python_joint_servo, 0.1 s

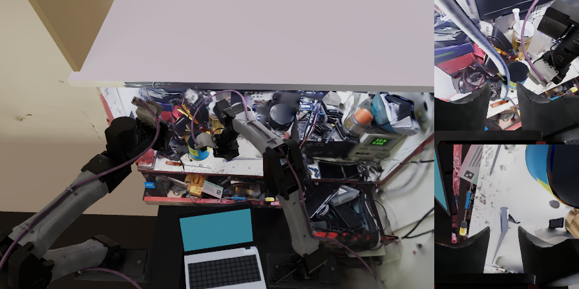R joints 30 136 120 -70 -18 -77, 397 -56 199, -10 30 -95, 95 30 -1, 44. L joints -25 68 53 -2 0 0, 362 143 411, 87 -40 -29, -42 -91 1, 40. Camera -97 -42 1051, 54 3 -84, 3 -100 -1
right.servo_j([0.529, 2.379, 2.091, -1.215, -0.312, -1.336])
right.gripper.move(0.044)
left.servo_j([-0.432, 1.195, 0.933, -0.032, 0.004, -0.008])
left.gripper.move(0.040)

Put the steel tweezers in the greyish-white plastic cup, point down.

right.servo_j([0.530, 2.385, 2.076, -1.197, -0.313, -1.336])
